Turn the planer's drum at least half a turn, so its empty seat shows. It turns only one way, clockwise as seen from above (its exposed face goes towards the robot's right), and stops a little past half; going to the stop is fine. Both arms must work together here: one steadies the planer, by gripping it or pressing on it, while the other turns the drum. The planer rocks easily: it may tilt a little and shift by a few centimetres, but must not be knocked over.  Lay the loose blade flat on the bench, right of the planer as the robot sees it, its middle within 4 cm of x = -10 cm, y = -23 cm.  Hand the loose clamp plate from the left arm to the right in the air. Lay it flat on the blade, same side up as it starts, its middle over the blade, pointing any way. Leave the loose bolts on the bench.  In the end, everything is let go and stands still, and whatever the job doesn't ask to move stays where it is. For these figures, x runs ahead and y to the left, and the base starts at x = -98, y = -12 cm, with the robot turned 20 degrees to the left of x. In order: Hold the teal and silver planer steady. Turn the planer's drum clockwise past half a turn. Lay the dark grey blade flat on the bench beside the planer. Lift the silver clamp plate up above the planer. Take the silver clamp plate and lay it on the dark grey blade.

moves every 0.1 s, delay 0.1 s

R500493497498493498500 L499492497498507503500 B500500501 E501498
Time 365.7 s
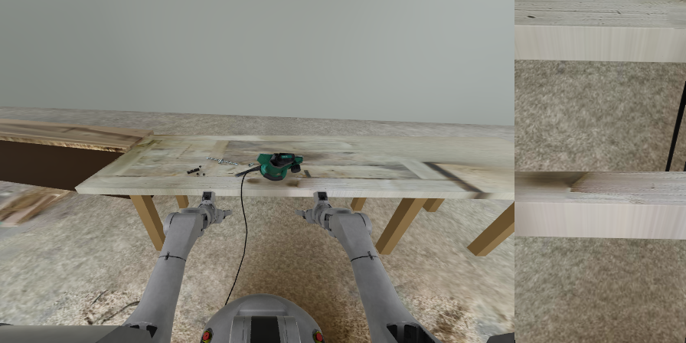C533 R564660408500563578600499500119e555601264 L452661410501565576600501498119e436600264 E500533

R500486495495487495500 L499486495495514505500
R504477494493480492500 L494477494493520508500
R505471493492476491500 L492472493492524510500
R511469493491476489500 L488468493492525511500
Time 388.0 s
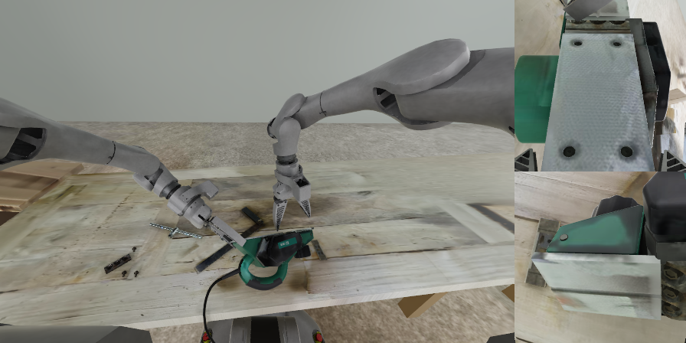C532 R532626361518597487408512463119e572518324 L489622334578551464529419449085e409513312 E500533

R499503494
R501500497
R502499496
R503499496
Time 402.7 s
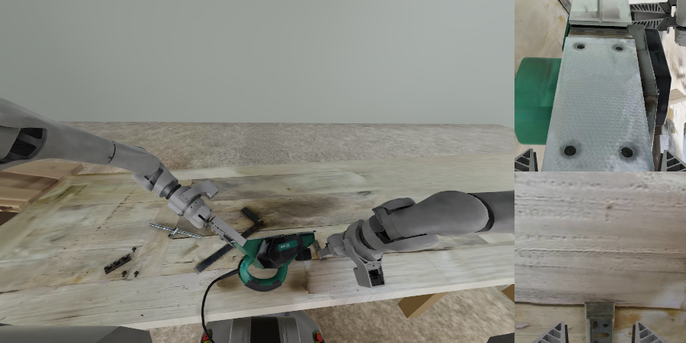C532 R560640341494591541401500485045e634528267 L489622334578551464529419449085e409513312 E500533

R500499503
R500499502
R500499502
hold
hold
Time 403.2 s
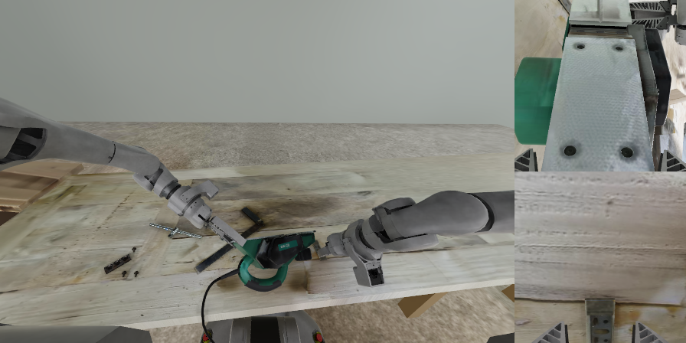C532 R560640341494591542401500485045e634528268 L489622334578551464529419449085e409513312 E500533

R500506504
R500513507
R499515507
R499515505
R499513504
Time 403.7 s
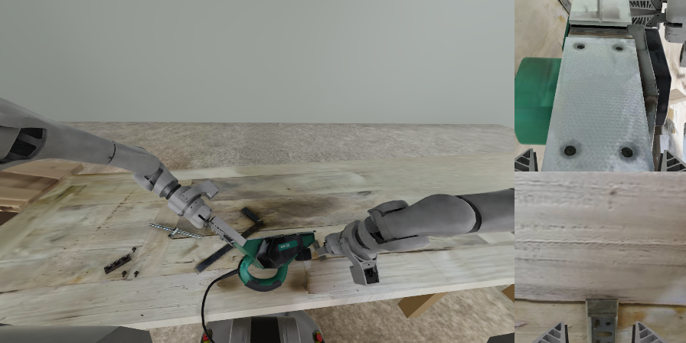C532 R560644344494591542401500486045e633528272 L489622334578551464529419449085e409513312 E500533

R499512503
R499507501
R499503499
R499501500
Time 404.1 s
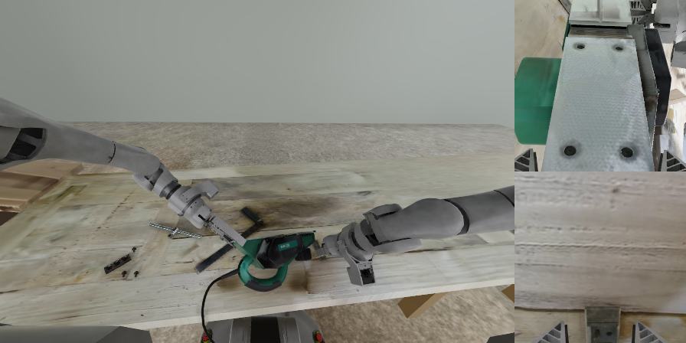C532 R560647345494591542401500485045e632528275 L489622334578551464529419449085e409513312 E500533

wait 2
R499502501
R500503501
R500504501
R500503501
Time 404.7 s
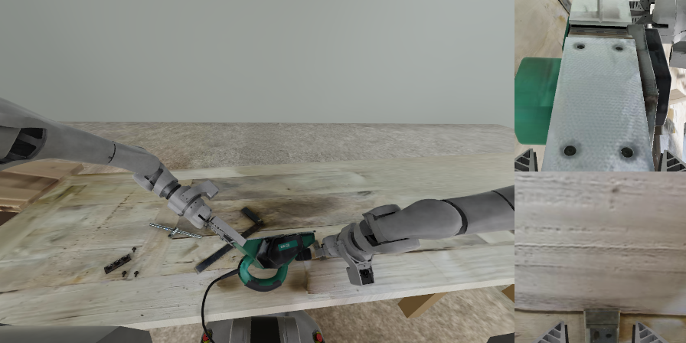C532 R560648346494591542401500485045e632528276 L489622334578551464529419449085e409513312 E500533

R500503500
R500503499
R499503500
R499503500
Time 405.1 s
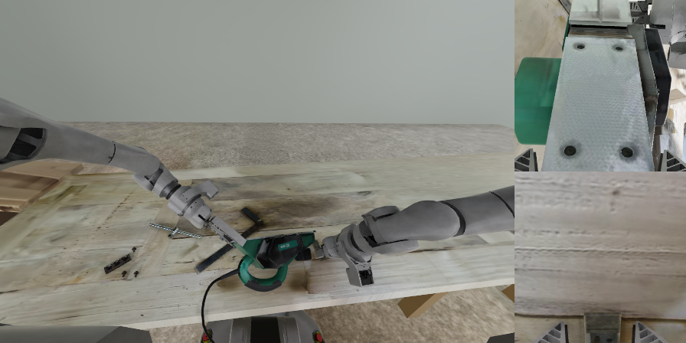C532 R560649345494591542401500486045e632529276 L489622334578551464529419449085e409513312 E500533

R500500500
hold
R500499500
hold
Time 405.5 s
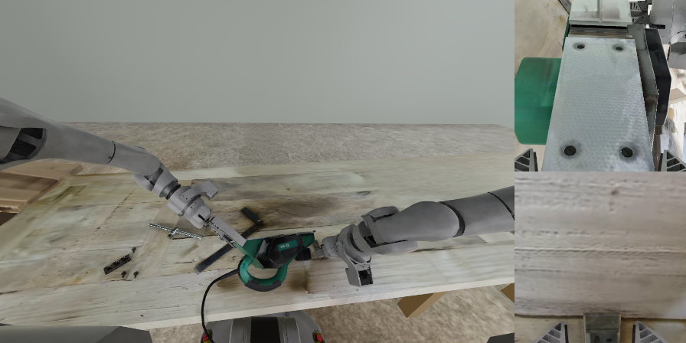C532 R560649346494591542401500486046e632529276 L489622334578551464529419449085e409513312 E500533

hold
R500501498
R501502497
R501502498500500499470
R500501500500499499470
R499501500500499500486
R499501500500500500492
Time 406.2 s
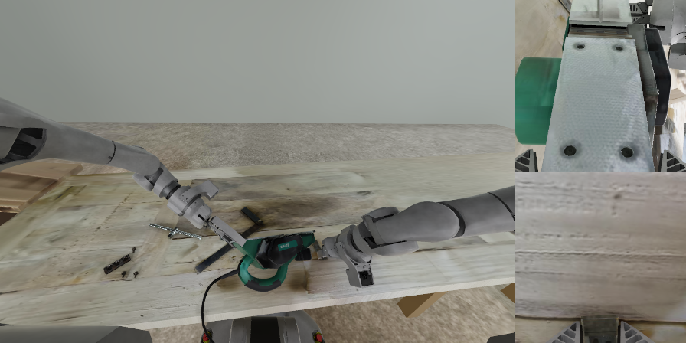C532 R560649345494591542401501485024e632529276 L489622334578551464529419449085e409513312 E500533

R501501500500500500492
R501501500500500500492
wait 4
R500496498
R501490495
R516484496500511500490
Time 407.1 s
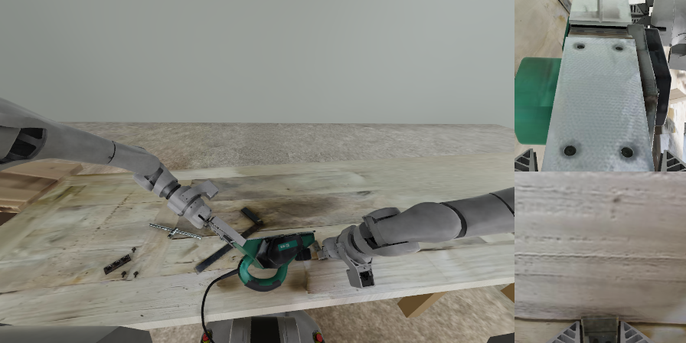C532 R560648344494591541401501485024e632529274 L489622334578551464529419449085e409513312 E500533

R531480498501523500490
R529486500501529501490 L500500500500500501507
R521493502500530501490
R518501500499529501490 L500501500500500500514
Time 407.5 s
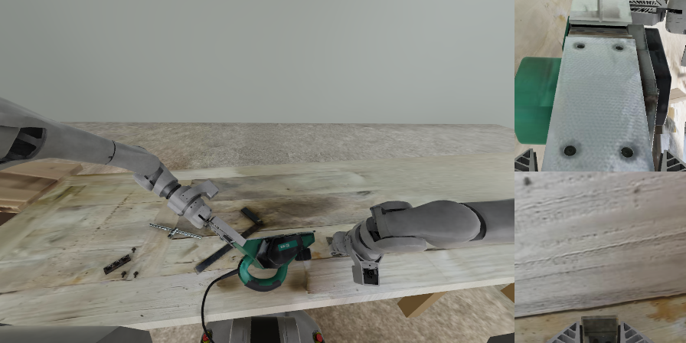C532 R572642345510590542402501521024e633531271 L489622334578551464530419449085e409513312 E500533

R517505496499529501490
R518505496499529500490e487499536 L500500500500500500515
R518505495499529500490e484498538 L501498501501501499508
R518501502500529500490 L500497501501501499521
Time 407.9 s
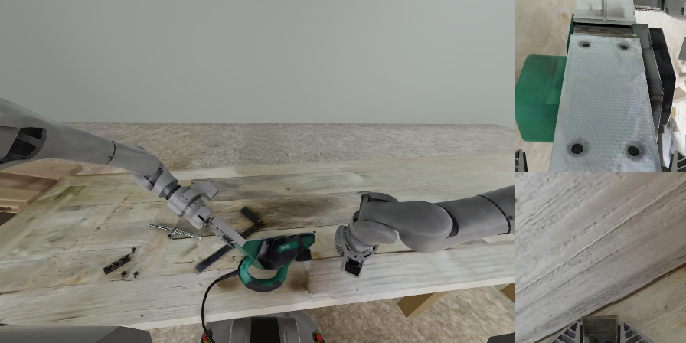C532 R580643345525590534419500559024e629532282 L489623334578552464530420449102e409513312 E500533

R518502501500529500490 L499496502500500499519
R518507497499526500490 L486489508500500500510
R516509496499524500490e484502524 L474482513
R510513496499514500490e487498520 L458480516501500502500e491493492
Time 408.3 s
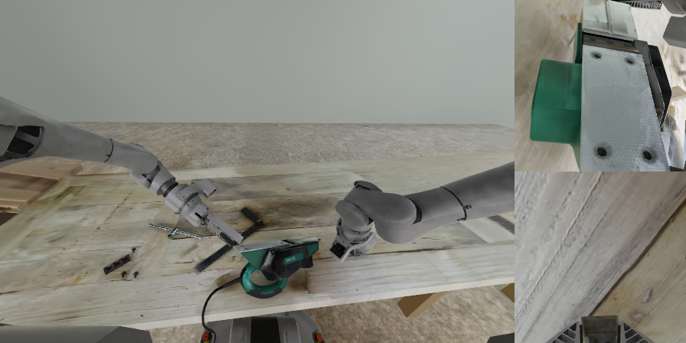C532 R588644345536591522447501584024e624534291 L484619337578552464530420448118e408511311 E500533

R502512503500504500490 L448481516501500505500e489492491
R500510501 L442494510503499511489
R500508498 L441506504505500517489
R499505497e493491511 L441510501506501519484
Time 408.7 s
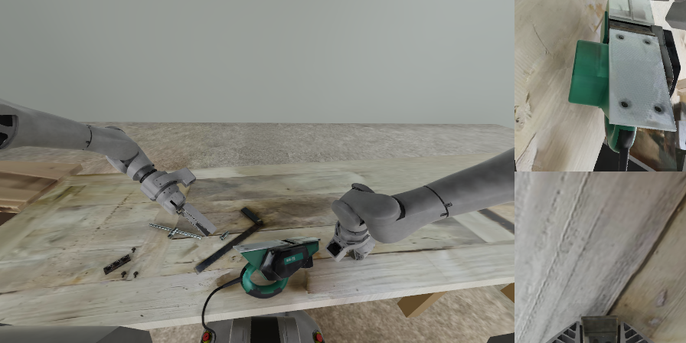C532 R589648346537591521449500586024e621534296 L460618340568564465541427445106e404506306 E500533

R499504498e492488513 L442510501507501519491
R499498504501500499520 L442511500507501519486
R500498503501500499520 L442511500506502519491
R500494501500500500520 L442511501506502518486
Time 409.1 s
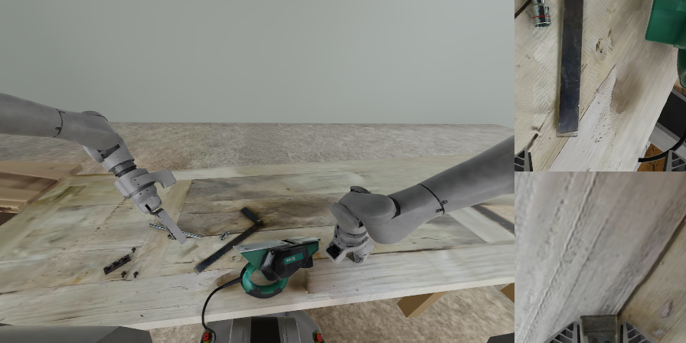C532 R588649345537591521449501586040e619531298 L435624339546584470557446438087e400499299 E500533

R500489500500501500508 L442511500506501519491
R500481500e499478504 L442512499506501519486
R501475499e499471504 L443512499506502519491
R499471506 L443512499506502519486
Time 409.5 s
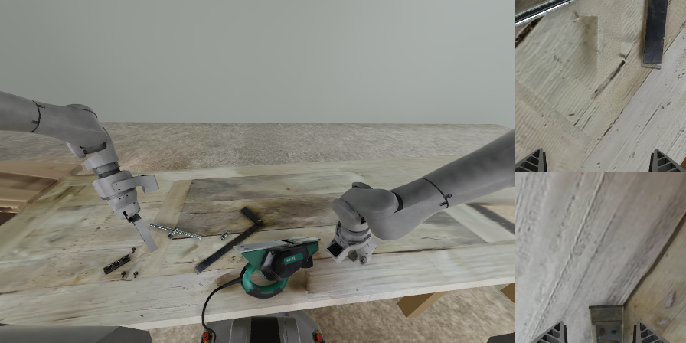C532 R588643344537591520450501586047e619527298 L410630338521595477568469433067e396495293 E500533

R499474505 L442512499506501519491e485505482
R500486500 L446512499506501517488e484509482
R500495499e497487503 L450514495505500516493
R500499497e496489505 L462510496504501512492
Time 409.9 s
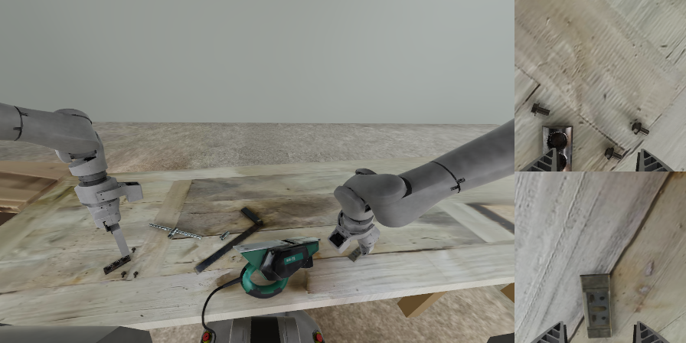C532 R588638345537591520450501587047e619521299 L387635338495599485571493430050e392496288 E500533

R499497503 L473506498503501509500
L487503500501500504500
L496501499
hold
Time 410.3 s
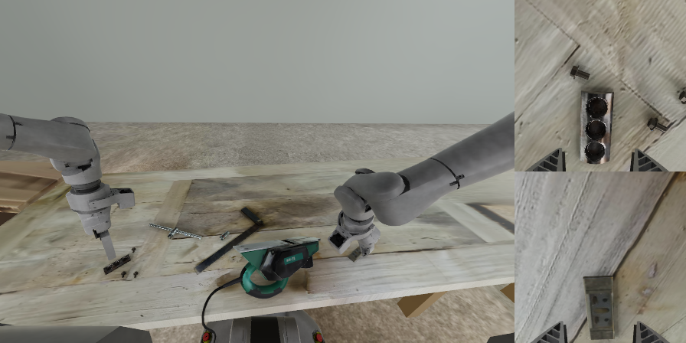C532 R588637345537591521449501586047e619519299 L380637338487598488571500430046e391498286 E500533

hold
hold
hold
hold
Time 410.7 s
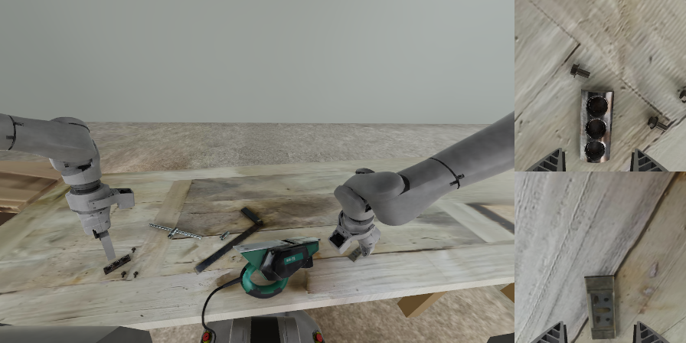C532 R588637345537591521450501586047e619519299 L380637338488598488571500430046e390499285 E500533

hold
L503508505503501497500
L507516509506502494500
L509524511509502492500
L511528512510502490500
L508524507506501493500
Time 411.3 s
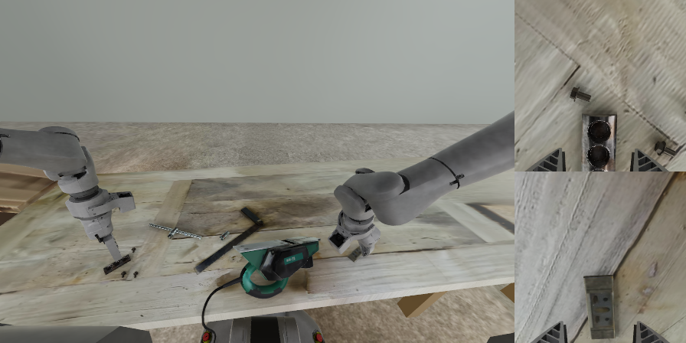C532 R588637345537591521450501586047e619519300 L383645342497600498568501427046e387502282 E500533

L503519503502500498500
L501514500
L500511498
L500506500
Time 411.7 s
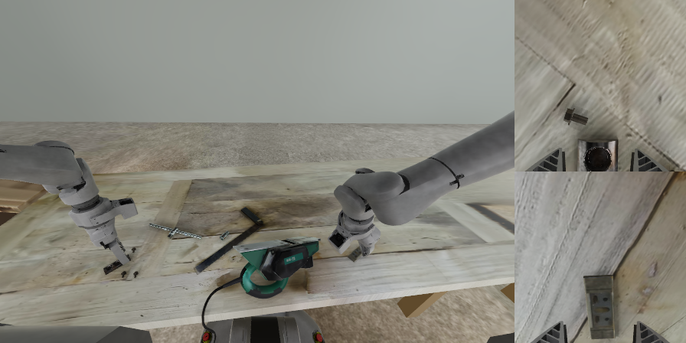C532 R588637345537591521450501586047e619519300 L383651342499600500568501427046e386506281 E500533

L501502501
hold
hold
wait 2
L499501503
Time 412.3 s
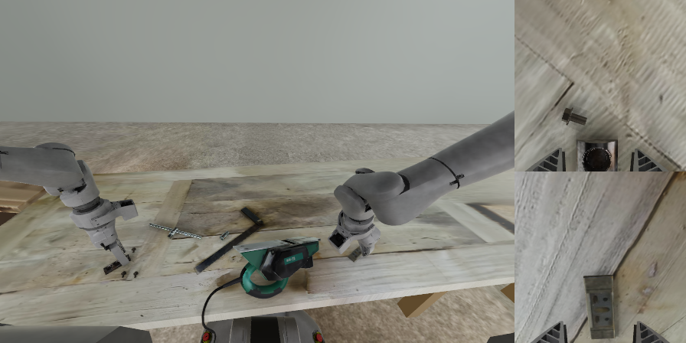C532 R588637345537591521450501586047e619519300 L384651342499600500568501427046e386506282 E500533

L498501504
L497501503
L498503501
L499505501
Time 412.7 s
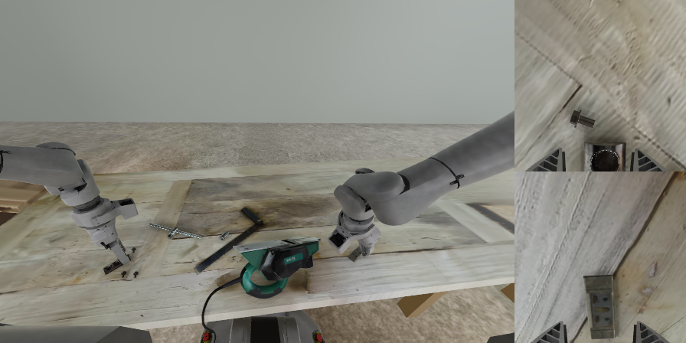C532 R588637345537591521450501586047e619519300 L383651344499600500568501427046e386506282 E500533

L500504500
L499503500
L499503500
L500503500
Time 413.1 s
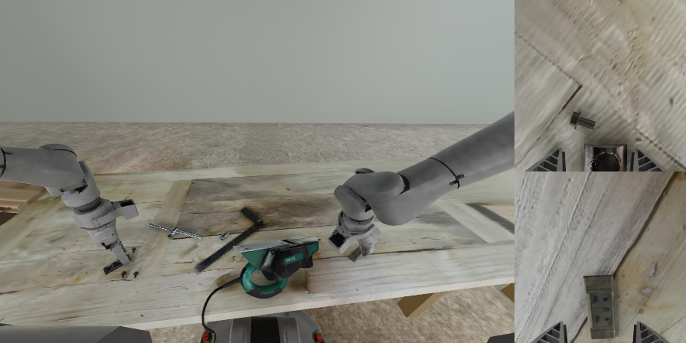C532 R588637345537591521450501586047e619519300 L383653344499600500568501427046e387507283 E500533

L500503500
L500503500
L500503501
L500500500
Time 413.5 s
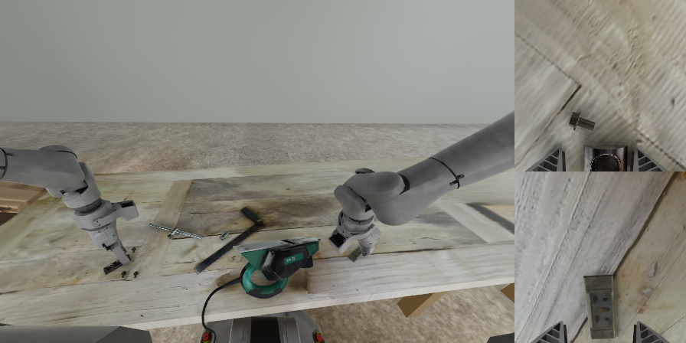C532 R588637346537591521450501586047e619519300 L383653344499600500569501427046e387507284 E500533

L500500500
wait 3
L498501499
L497502499
L498502499500500500473
L498502499500500500473
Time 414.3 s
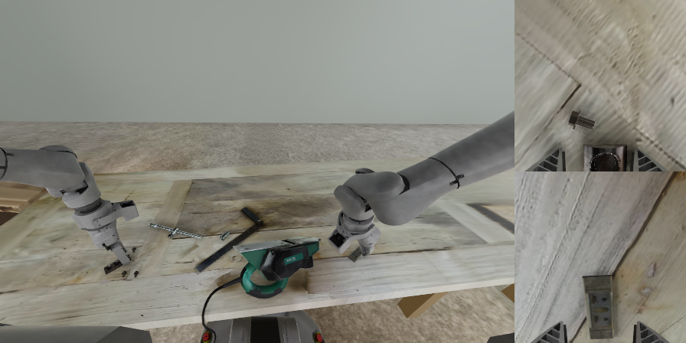C532 R588637345537591521450501586047e619519300 L383653344499600500568501427031e387507284 E500533

L499501499500500500488
L499501499500500500489
L499501499500500500489
L499501499500500500489
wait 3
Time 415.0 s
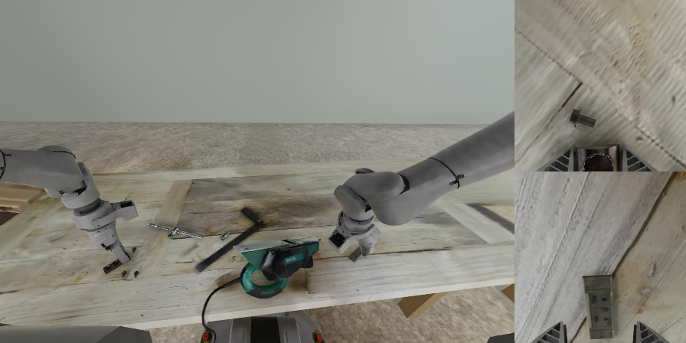C532 R588637345537591521450501586047e619518300 L382653344499600500569501427030e386507282 E500533

hold
R498493500 L500493499
R496486501 L500485499
R493479501 L502476501
R491475502 L504471502500501500490
R490474502e493474504 L514467503499513503490
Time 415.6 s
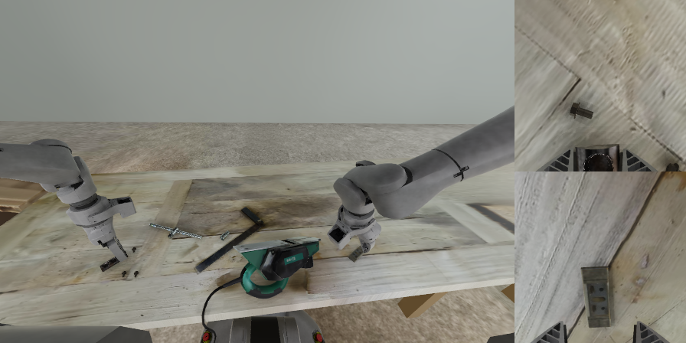C532 R586630346537590521450500587047e618514300 L383646343499600500568501426030e386503280 E500533

R490474503e492472504 L524465504498525505490
R490472506 L531463507498530505490
R489473504 L532463508498530505490e508477502
R488474502 L533466507498530505490e509480503
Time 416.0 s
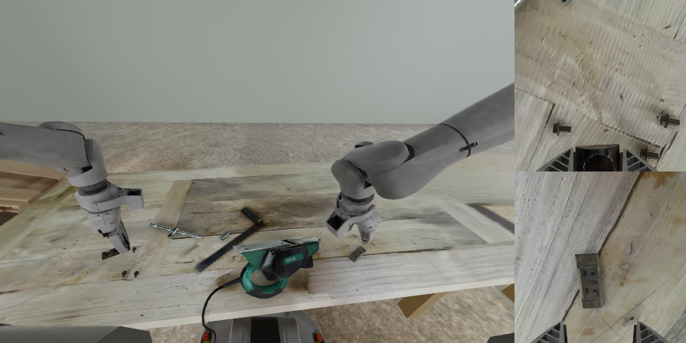C532 R583619347537590521451500587047e615505301 L393633344491600498536502407030e389495280 E500533

R487475503e489474502 L536471504497530505490
R486477503e485472504 L539472503499531504490
R484474509 L541473504500531503490
R482477507499498503500 L544475504501531502490e507485498
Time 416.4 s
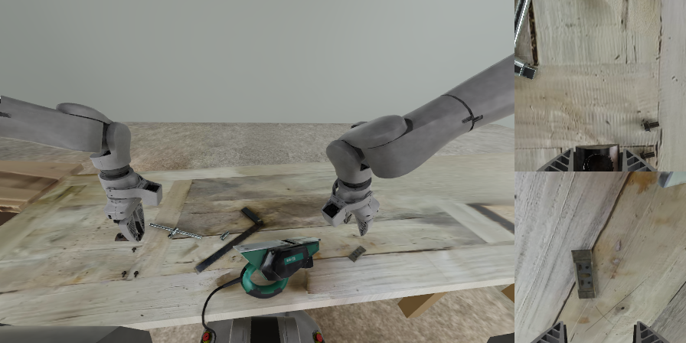C532 R578610348537591521450500587047e612498301 L409622345485599502494501400030e393487281 E500533

R481480504496498506500 L545477504501531502490e507487500
R479482505495499508500e503482489 L548480501500531501490
R478483506494499509500e500482490 L547480502500531502490
R477483509495498509500 L546481502501531502490
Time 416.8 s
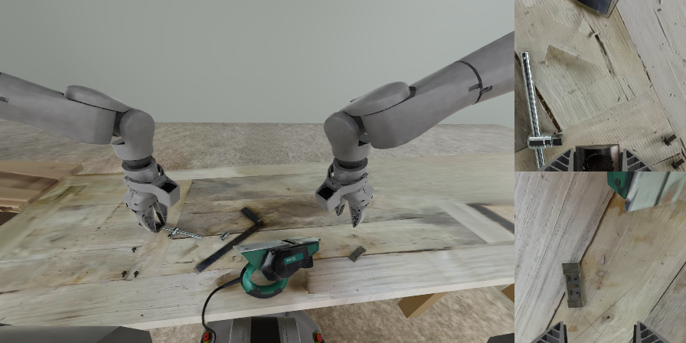C532 R570603350527595515449501586047e612493299 L428613347486598510452502412030e397480282 E500533

R477485507495499509500 L545482501500531502490
R476488506495499509500 L546482502500531502490
R475490505494499508500e494491501 L545484502500531503490
R475492503493499508500e492490502 L545487501500531503490
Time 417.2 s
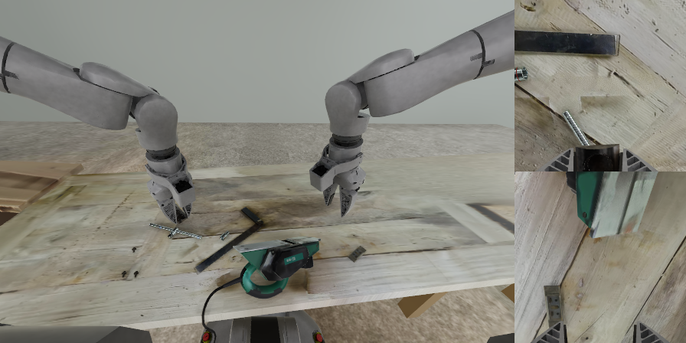C532 R560598352515599507448502586047e612491297 L447605348489598517420502440030e404474284 E500533

R475488508495498508500 L546489501500531502490
R475488507495498508500 L544492501500531501490e525485510
R476491504494498508500 L541494501501530501490e523487509
R475492503494499509500e492496505 L539493503501531501490
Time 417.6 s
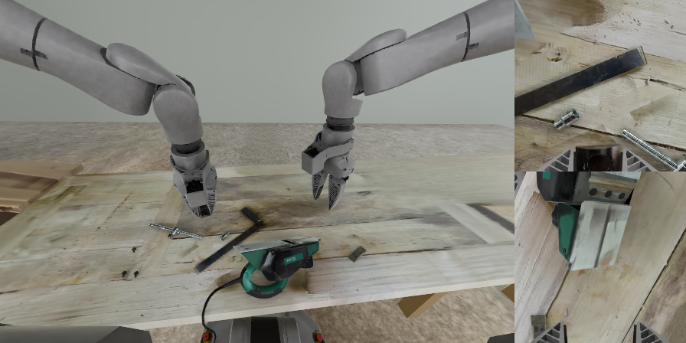C532 R551592355504600502447501585047e609489299 L466601349497598522402501480030e412469288 E500533

R475492503494499509500e491494506 L539495502500530501490
R476488507495498508500 L539497501500530501490
R475488506495498508500 L539499501500530500490
R475492503494498508500 L539501500500530500490
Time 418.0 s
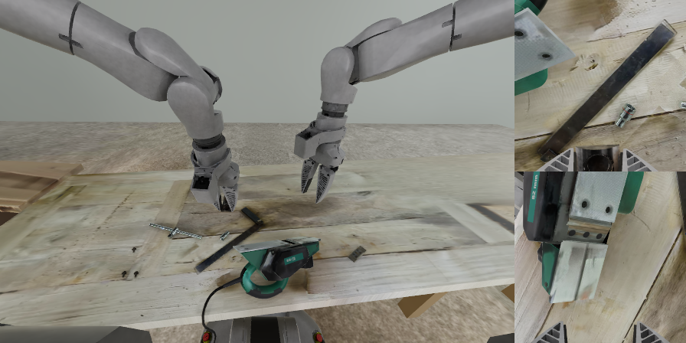C532 R541588358492599494446500584047e606489302 L483598350507597523403501523030e419467293 E500533

R475493503493498508500e489502510 L539501500500530501490
R476493503493499508500e487500510 L539502500500531501490
R477491504494498508500 L539502500499531501490e518513523
R478492503495498507500 L536503499499528501490e517515523
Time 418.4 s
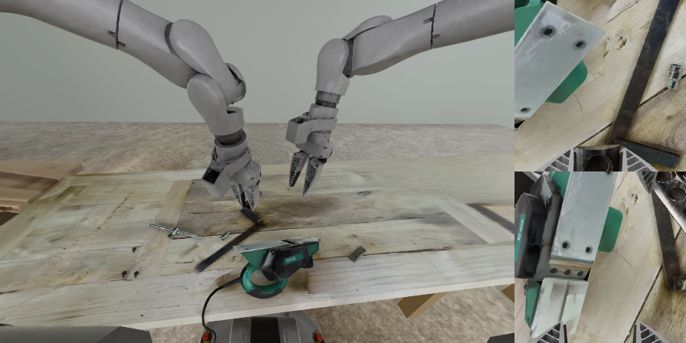C532 R531583360480597486445501583047e603491305 L500597351516597520422500563030e427469299 E500533

R478494503495499507500 L533505498499525501490
R483497501495499506500 L525504498499519501490
R488499500496499504500e490498506 L518503498499514500490
R494500499498499502500e492494502 L509503499499508500490
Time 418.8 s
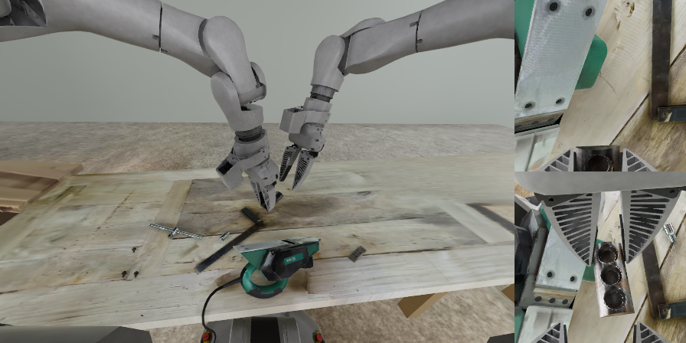C532 R525582361472594480445501583047e600493308 L511597351521597515443500582030e432473305 E500533

R497498502 L502503499
hold
hold
hold
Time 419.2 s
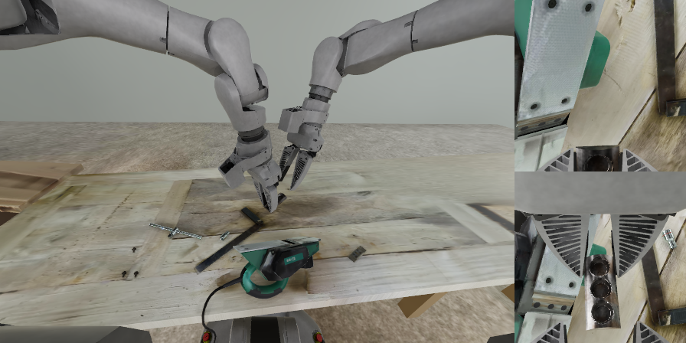C532 R524581361472594480444501583047e598492309 L511598350521597513445500583030e433474306 E500533

hold
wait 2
R499506498
R497512497
R495518495
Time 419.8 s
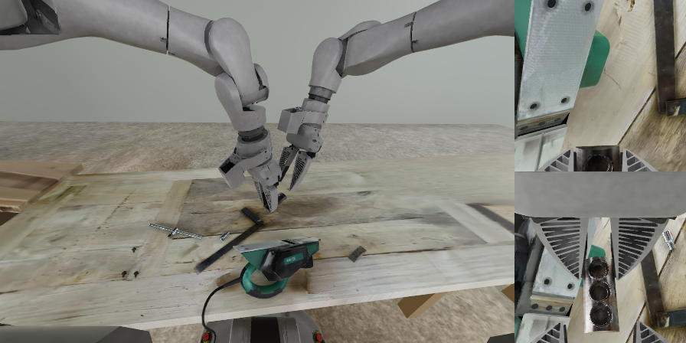C532 R523582361472594481443500582047e598492309 L511598350521597513445500584030e433474306 E500533

R495522494
R496523494e493498503
R497523494e493497503
R495513495
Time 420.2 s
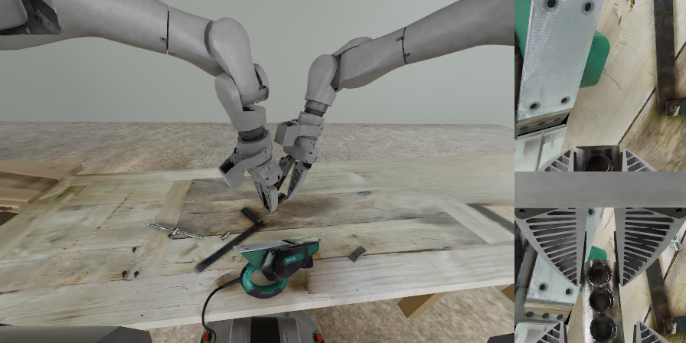C532 R521591359472594480444500583047e598493309 L511598350521597513445500584030e433474306 E500533

R496510496
R499506498
R501505498
R501504498499500499471
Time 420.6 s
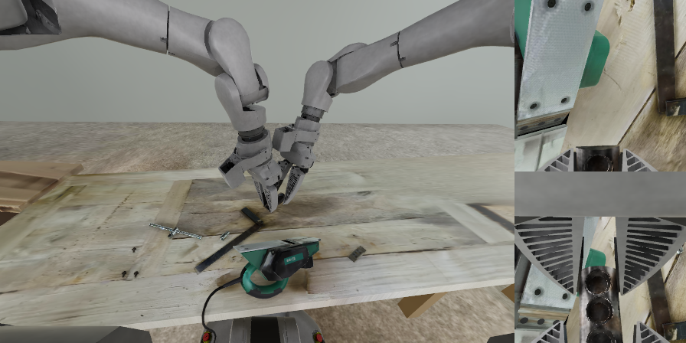C532 R520592359472594481444500583047e597492310 L511598350521597513445500584030e433474306 E500533

R501503498499500499471
R501503499499500499486
R502502499499500500489
R502502499499500500489
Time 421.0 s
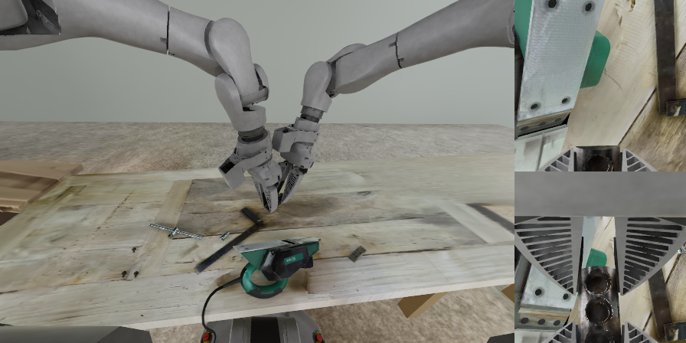C532 R519593359472594480443501582030e596492310 L511598350521597513445500584029e433474306 E500533

R501502499500500500489
R501502499
R502502499
R502501500
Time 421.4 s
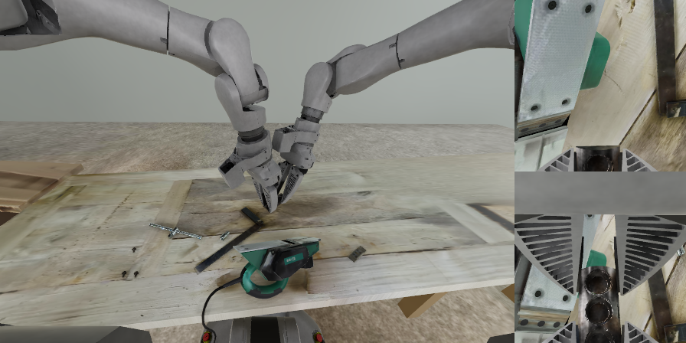C532 R519593358471594480444500583030e597493310 L511598350521597513445500584029e433474306 E500533

R502501500
R502501500
R502501500
R502501500
R502501500
R502501500 L501499501500499500522
R502501500 L501499501500499500522
L500500500500500500516
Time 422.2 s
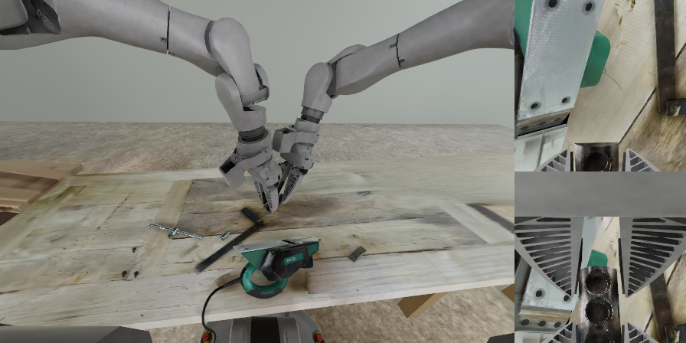C532 R520593358472594480443501582030e597493310 L512597351521597514445500583047e433474306 E500533

L499502497
L499502498
L499501499
hold
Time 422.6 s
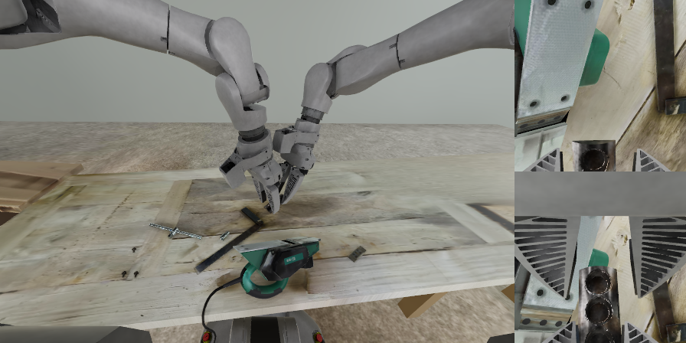C532 R520593358472594480443501582030e597493310 L512598350521597514445500583049e432474305 E500533

L492491494500500500508
L484482489500500500508
R515503501499502501490 L470476490500500500508
R531506501498505502490 L459476495500500501505
R545508501498507504490 L456481500
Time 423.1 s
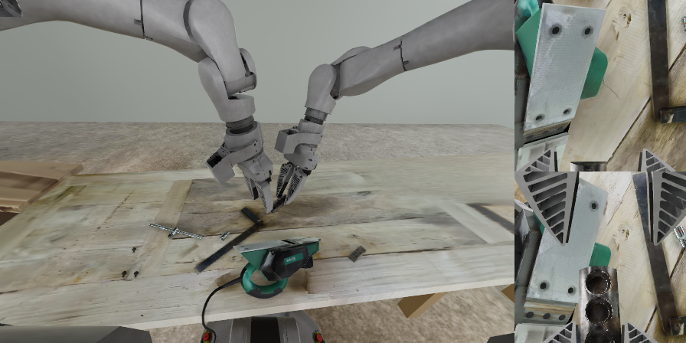C532 R526595358471594480446502584030e602494307 L501590347521597513445500584058e424472300 E500533

R552509501498508506490 L457485503
R556509502498509506490 L467490502
R556509502499509506490e534515474 L476492501
R556510503499509506490 L488496500e494493488
